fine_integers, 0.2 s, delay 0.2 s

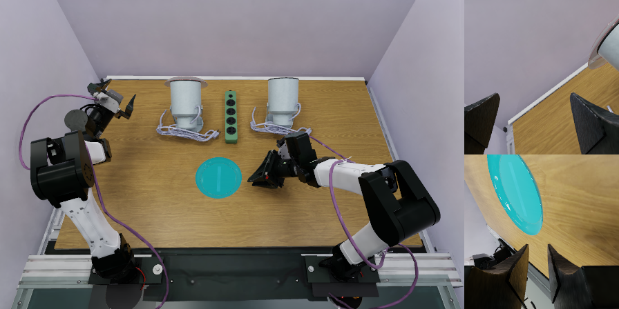R 262 -63 55, 28 71 -65, -19 -62 -76, 21. L 509 358 209, 87 -44 23, -27 -81 -53, 82. Camera -140 16 854, 53 -1 -85, -1 -100 1
26245,-6318,5521,-22507,3780,-2265,2119,50915,35776,20855,-16456,9453,-24021,8166

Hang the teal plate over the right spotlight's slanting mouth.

25379,-6403,4724,-22443,3809,-1907,2200,50913,35767,20845,-16440,9459,-24028,8231
